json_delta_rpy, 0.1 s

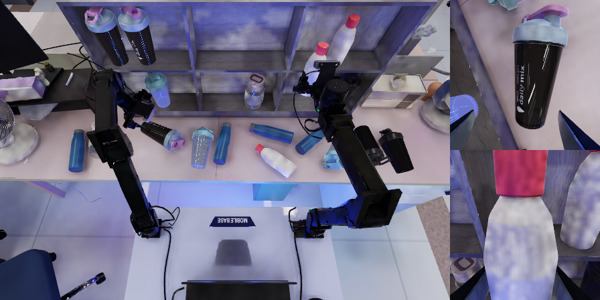R 460 -278 348, 99 2 -14, 2 -100 0, 62. L 421 353 145, 7 -40 -91, -89 39 -24, 86. Camera -162 25 952, 47 1 -88, 0 -100 -1

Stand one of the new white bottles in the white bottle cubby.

{"right": {"position": {"x": 1.7, "y": -2.6, "z": 3.1}, "rotation": {"roll": 0.2, "pitch": -0.4, "yaw": 0.3}, "grip": 0.25}, "left": {"position": {"x": -0.9, "y": 0.7, "z": -4.3}, "rotation": {"roll": 1.0, "pitch": 0.3, "yaw": -1.1}, "grip": 1.00}}
